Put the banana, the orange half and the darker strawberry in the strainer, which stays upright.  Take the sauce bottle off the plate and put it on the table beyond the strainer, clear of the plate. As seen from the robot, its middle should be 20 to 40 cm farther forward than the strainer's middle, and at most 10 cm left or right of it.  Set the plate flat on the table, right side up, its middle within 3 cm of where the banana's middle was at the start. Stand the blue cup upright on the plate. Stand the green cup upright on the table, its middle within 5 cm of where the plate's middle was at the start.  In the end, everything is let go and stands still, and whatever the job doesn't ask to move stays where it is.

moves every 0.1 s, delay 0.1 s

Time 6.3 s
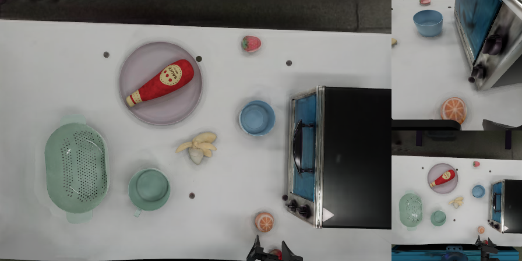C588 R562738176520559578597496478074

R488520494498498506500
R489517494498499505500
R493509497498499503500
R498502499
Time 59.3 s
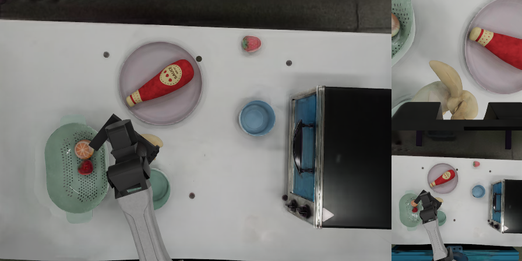C588 R472728241491596527566485574014

R457459490510516512490
R457457490511515512490
R458454488511515512490
R460452486511515512490
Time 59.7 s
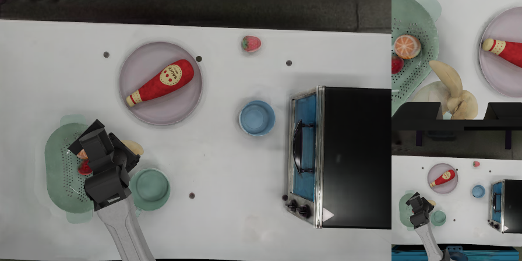C588 R458726236488595528574490566014

R462451483510515512490
R464452481509516512490
R465455479508515512490
R466458476506515512490
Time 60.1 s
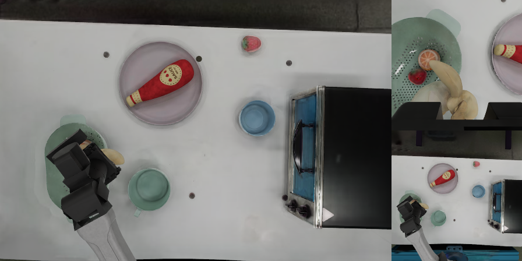C588 R446720230485594532581493558014

R467466474505515512490
R467473473504515511490
R471487475502514509490
R472499479501512508490
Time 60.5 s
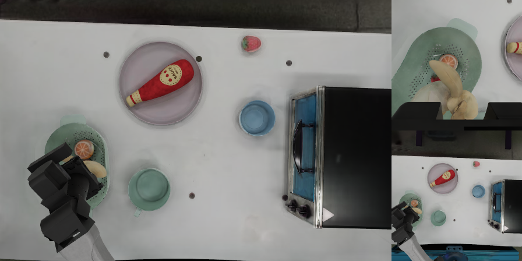C588 R436718221482593533586499551014

R477511484500511506490
R481517488500510504490
R485519494501509504490
R486523497501507503490
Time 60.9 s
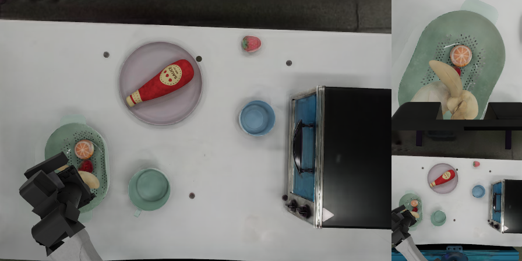C588 R430727215484595528589502545014

R489526499501506502490
R491525501501505501490
R492526501500505500490
R493520502500504500490
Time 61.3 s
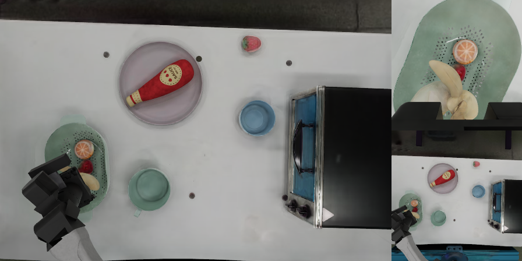C588 R429734213485595526590502543014

R496520501500504500490
R497518500500503499490
R498517499500503499490
R497516500500503499490
